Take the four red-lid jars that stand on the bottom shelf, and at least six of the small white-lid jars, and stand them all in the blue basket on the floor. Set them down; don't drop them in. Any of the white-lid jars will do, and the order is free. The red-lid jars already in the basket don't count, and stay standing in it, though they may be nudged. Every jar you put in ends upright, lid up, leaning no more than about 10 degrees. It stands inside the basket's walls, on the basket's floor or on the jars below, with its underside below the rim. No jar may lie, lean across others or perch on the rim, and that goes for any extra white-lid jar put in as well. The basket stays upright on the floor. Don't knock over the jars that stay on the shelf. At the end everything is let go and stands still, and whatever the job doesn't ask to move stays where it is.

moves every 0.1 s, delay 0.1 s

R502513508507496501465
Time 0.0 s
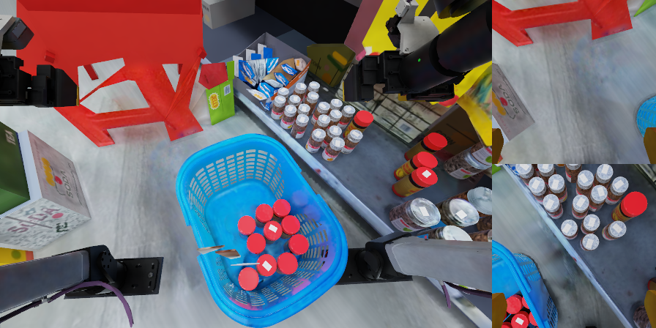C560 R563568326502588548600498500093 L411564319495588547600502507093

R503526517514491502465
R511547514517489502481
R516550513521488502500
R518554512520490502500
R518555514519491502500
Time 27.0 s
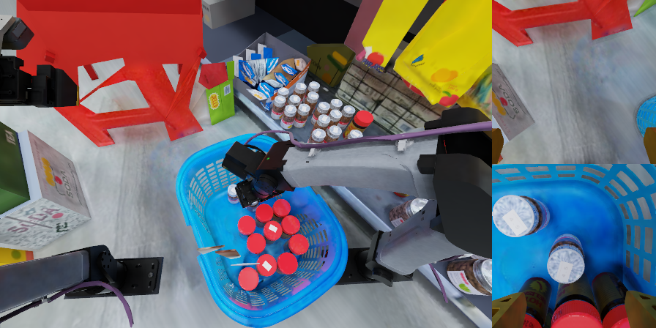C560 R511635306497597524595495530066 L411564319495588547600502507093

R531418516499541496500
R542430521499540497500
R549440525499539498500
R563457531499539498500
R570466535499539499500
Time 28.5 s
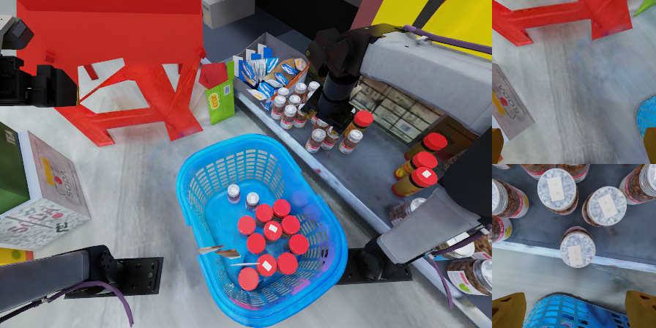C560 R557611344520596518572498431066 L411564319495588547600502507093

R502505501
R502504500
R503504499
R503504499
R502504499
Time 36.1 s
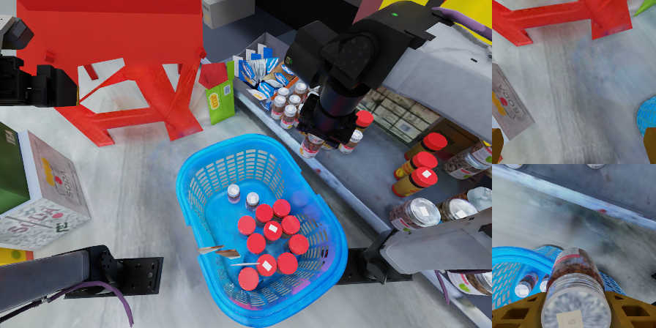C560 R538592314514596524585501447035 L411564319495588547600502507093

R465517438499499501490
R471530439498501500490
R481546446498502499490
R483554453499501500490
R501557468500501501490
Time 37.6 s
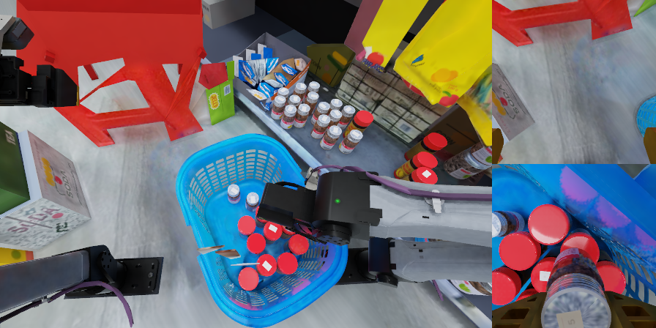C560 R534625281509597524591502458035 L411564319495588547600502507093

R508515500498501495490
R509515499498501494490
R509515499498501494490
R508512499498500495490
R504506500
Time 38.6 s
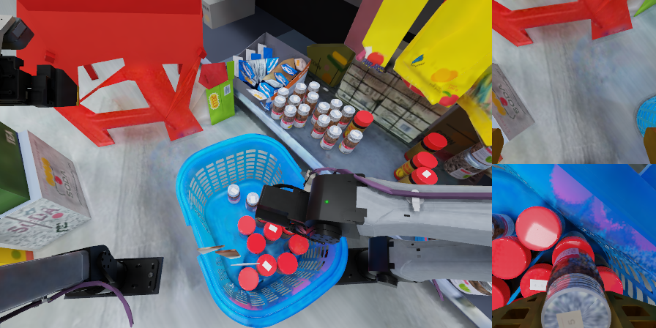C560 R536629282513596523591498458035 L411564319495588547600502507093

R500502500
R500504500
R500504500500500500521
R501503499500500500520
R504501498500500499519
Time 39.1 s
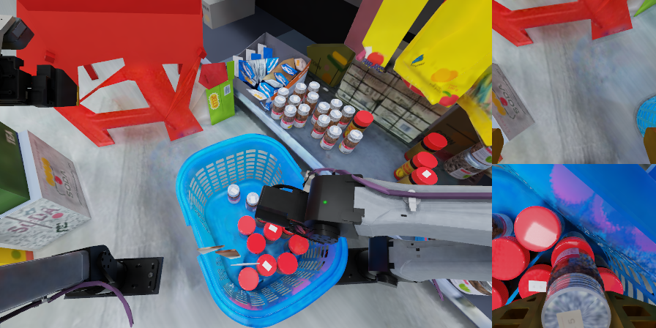C560 R536630282513596523591497458053 L411564319495588547600502507093

R508501497499501497500
R510485496499501496500
R512470496498501495500
R509457498499502496512
R504448501501504498512
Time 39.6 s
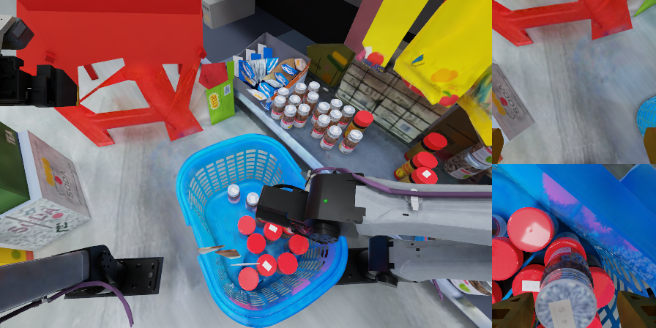C560 R537626281516596522591494458059 L411564319495588547600502507093

R506448511502508498507
R511450520503512497500
R524459538505518497500
R533468551505521496500
R544481560505524494500
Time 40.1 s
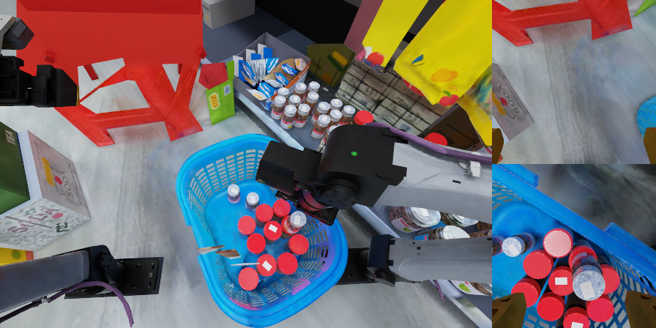C560 R539609294517596524581500441066 L411564319495588547600502507093

R545487564505523493500
R545491564505523493500
R543493566505523494500
R541494568506523495500
R541495570507523495500
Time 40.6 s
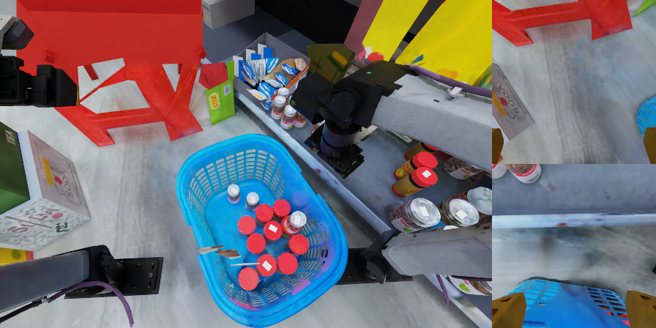C560 R559608320534593515552495415066 L411564319495588547600502507093

R539499568507520496500
R538502565507518497500
R532508550507511498500
R527514537506505499500
R521514519504501499500
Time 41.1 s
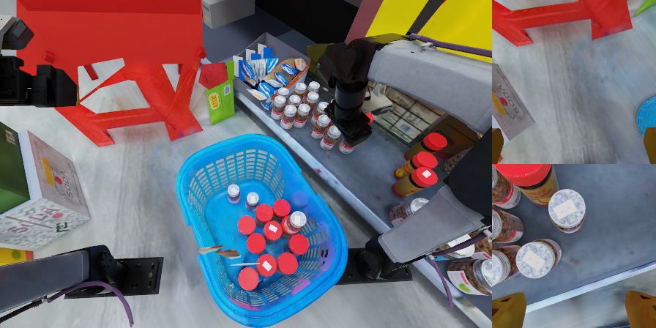C560 R575612341540591510530497405066 L411564319495588547600502507093

R518516509501501498500
R511513503
R505507503
R502503504
R502502503
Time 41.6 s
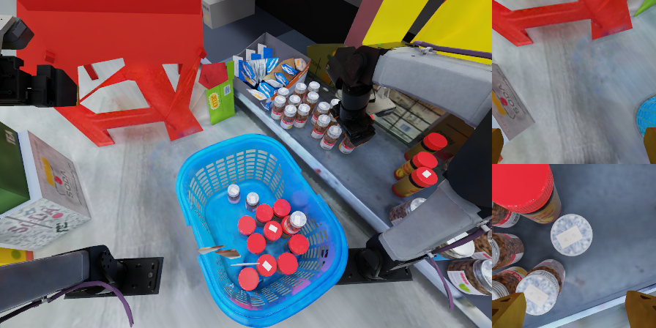C560 R579616343541591510529498404066 L411564319495588547600502507093

R501502502
R502502502
R501502501
R501502501
hold
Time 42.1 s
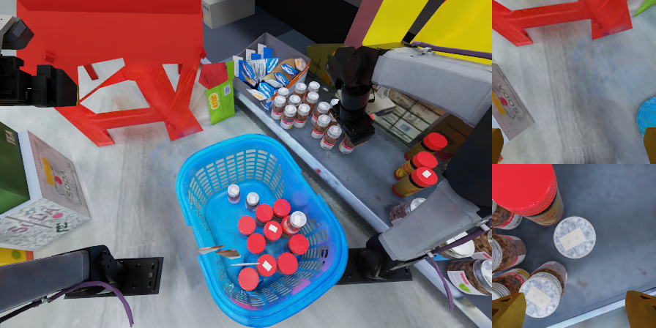C560 R579616343542590510529498404066 L411564319495588547600502507093

hold
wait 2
R506507505501500501500
R512515511503500501500
R517521512
R518522511502500501500
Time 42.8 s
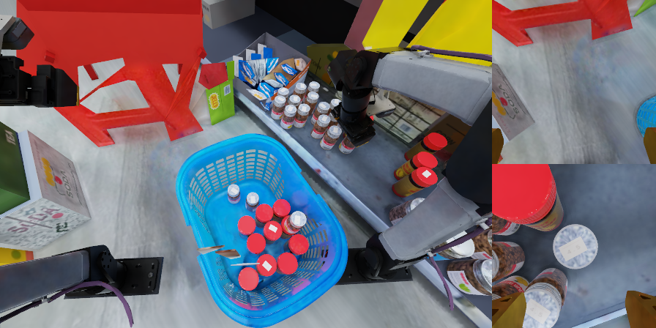C560 R583620344542590510528498404066 L411564319495588547600502507093

R515519511
R513516510502500501500
R511513507501500501500
R509512504500500501500
R505508502
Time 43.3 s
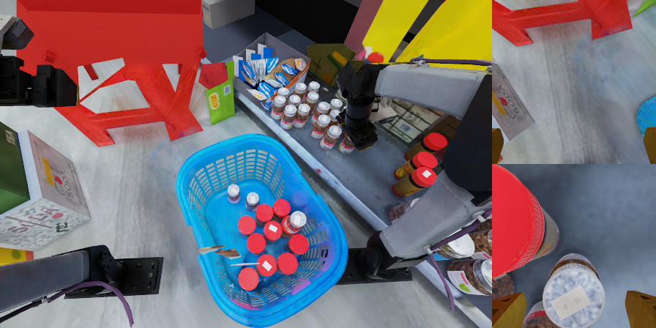C560 R589627346543590509526497404066 L411564319495588547600502507093

R502504502
R499501503
R499500502
R499500502
hold
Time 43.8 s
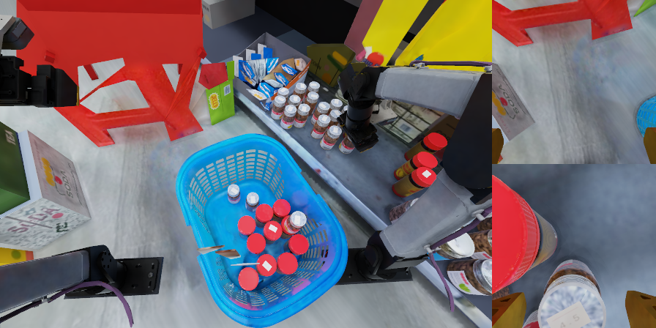C560 R590628346543590510527498404066 L411564319495588547600502507093

hold
hold
hold
R498500501
R498500500
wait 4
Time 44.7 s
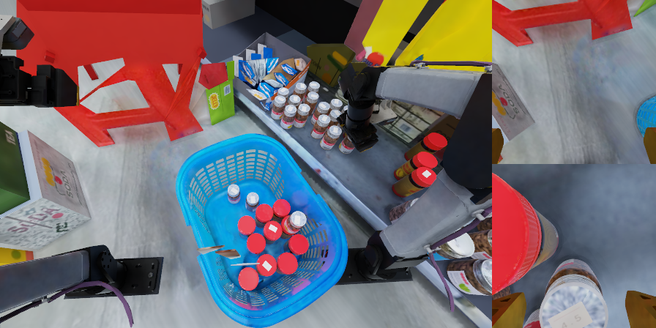C560 R590628346542590510527498404066 L411564319495588547600502507093

hold
R500500500500500500460
R500499500500500500460
R500499500500500500460
R500499500500500500467
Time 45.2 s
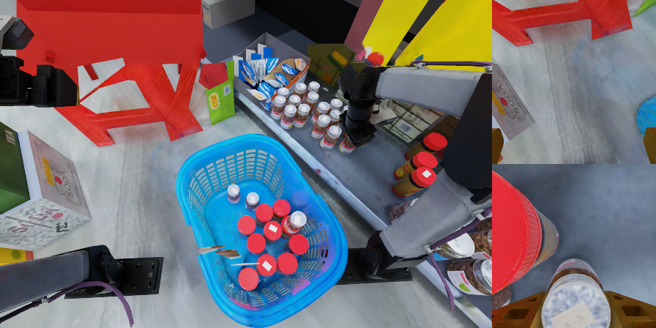C560 R590628346542590510527498404034 L411564319495588547600502507093

R500499498499501500467
R500499496498501500467
R499489495499501500490
R496479493500500500490
R497480493
R497480495
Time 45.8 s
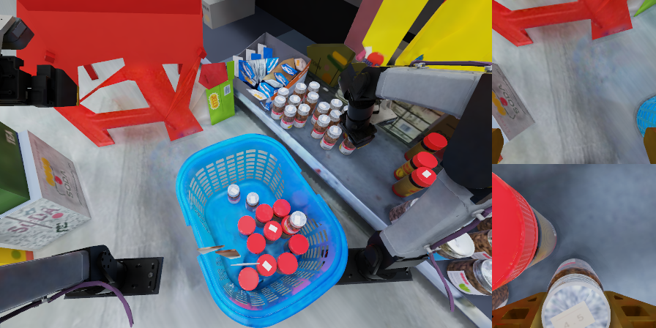C560 R590628345542591508527496404034 L411564319495588547600502507093

R499481498
R498481500503501500490
R498481500503501500490
R498481501504501500490
R499483501504501500490
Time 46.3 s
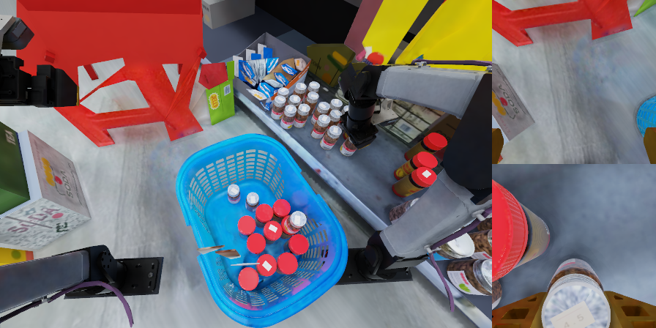C560 R590626344542591507527495404034 L411564319495588547600502507093

R499488501
R499495500
hold
R499502500
R500502500
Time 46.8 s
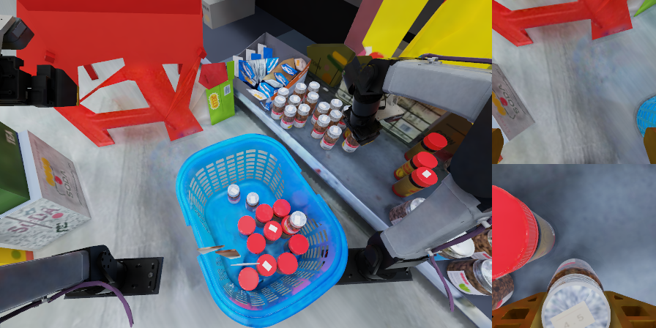C560 R589623345541591509526498403034 L411564319495588547600502507093

R500502500
R500502500
R500502500
R501502500
R501502500
R501502500
R501502500
R501502500
R501502500
R501502500
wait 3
R496497491499495500490
R491492481499491499490
R482490466499483499490
R476486459500477500490
R470477460499470500490
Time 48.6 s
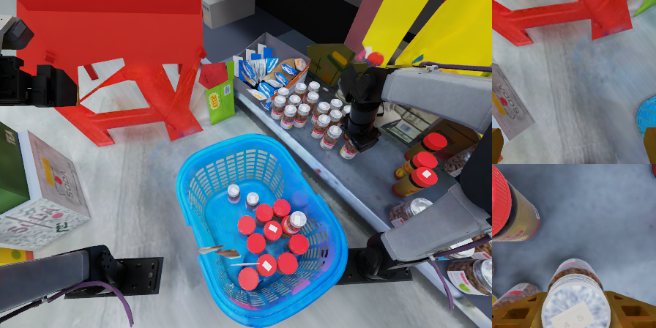C560 R585622335541591511538495407034 L411564319495588547600502507093

R467471464498465500490
R463465469497461501490
R462464466495460500490
R461467465494459500490
R459469465493459500490
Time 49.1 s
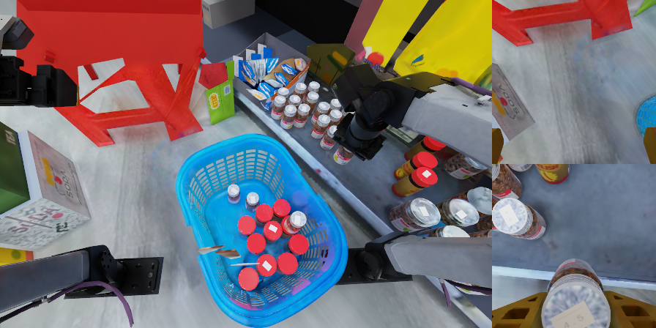C560 R570609324532589532575497434034 L411564319495588547600502507093

R457468467494459501490
R456464470496459502490
R454464473498460503490
R455467474499462503490
R453474474499462503490
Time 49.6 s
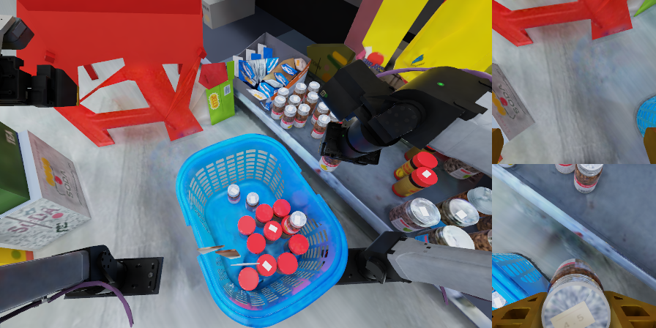C560 R552597313513590541598495480034 L411564319495588547600502507093

R451480474499461503490
R449486473500461504490
R447490473501460505490
R447496475501461507490
R445500478502461509490
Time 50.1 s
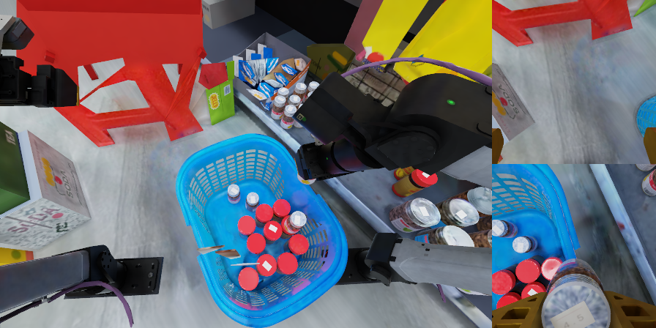C560 R535595302494591541596493528034 L411564319495588547600502507093

R446512478502460509490
R447522476502459508490
R455527475501461508490
R461525476501464509490
R470525478501469510490
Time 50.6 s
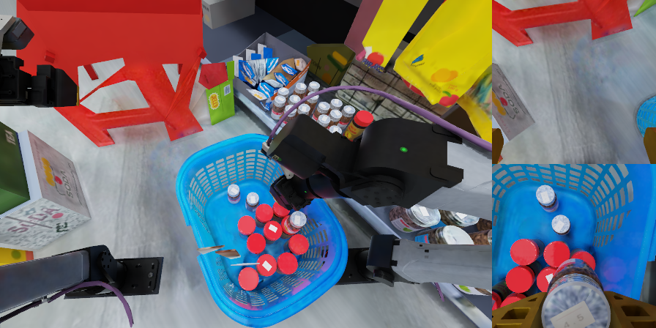C560 R522607292478592533574494567034 L411564319495588547600502507093

R475525479501473511490
R480526483501479511490
R482527487501485511490
R482524492501490511490
R482521495500493510490
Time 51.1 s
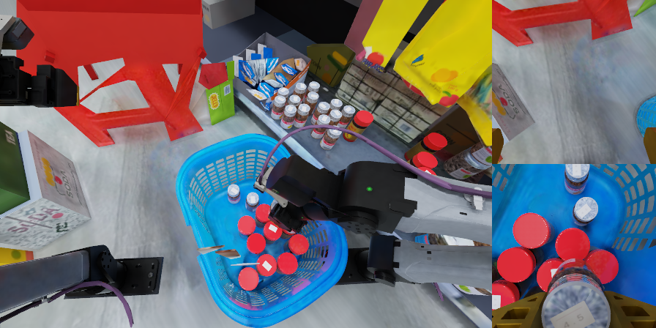C560 R523623286473592527559493581034 L411564319495588547600502507093

R484515496500494509490
R486514496499495507490
R487509496498495506490
R487504496498495506490
R486499496498496506490
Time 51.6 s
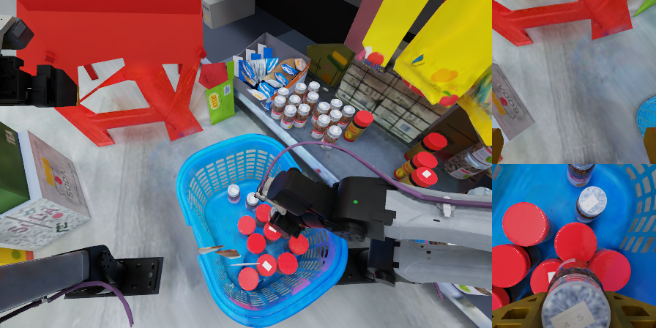C560 R523629286471592527558494582034 L411564319495588547600502507093

R486498496498496506490
R488498496498496506490
R488499496498496506490
R490499497498497505490
R493499497499498503490
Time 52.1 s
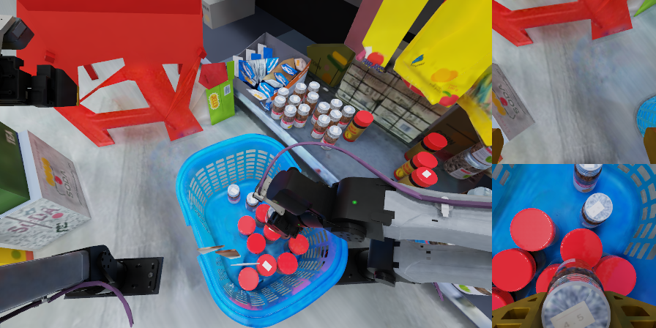C560 R521629285467591526556497583034 L411564319495588547600502507093

R496499499
hold
hold
hold
hold
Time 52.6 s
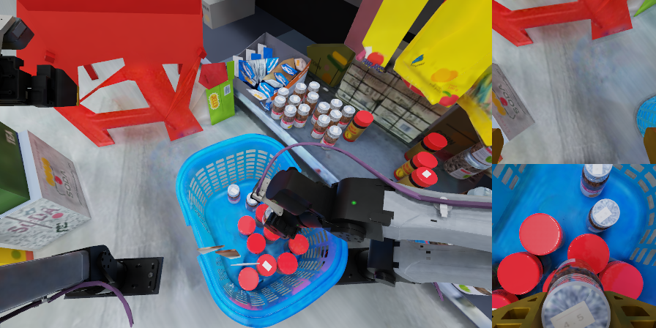C560 R519629285465590525555498583034 L411564319495588547600502507093

R500502500
R500504501
R500504500500500500521
R501503500500500500521
R504503499500500498519
R508505497499500496500
R512491495498500494500
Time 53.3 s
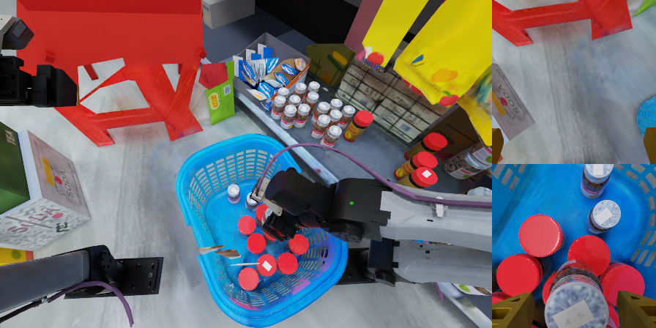C560 R519630285465590525555498584054 L411564319495588547600502507093

R515477494497500493500
R517462498497501494512
R515449503499502497512
R527448517499508498507
R541452529499513498500
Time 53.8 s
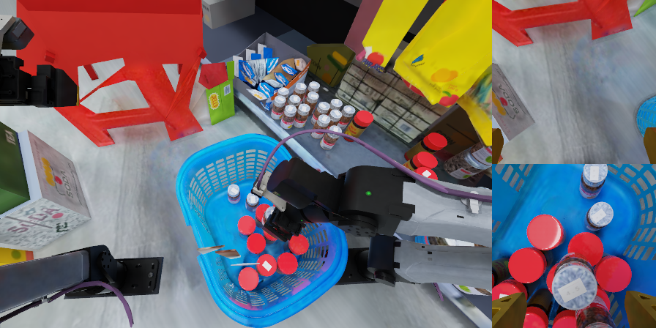C560 R520617286466591525556498583065 L411564319495588547600502507093

R554462540499518498500
R557469543499518499500
R559478545499519499500
R559482547499519500500
R560485548500520500500
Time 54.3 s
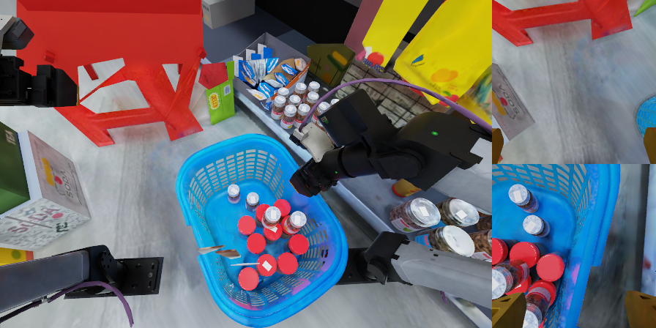C560 R542606309475590537580498559066 L411564319495588547600502507093

R559488550499521500500
R558490551499521500500
R557490554500522500500
R551491554502520501500
R545493554505518501500
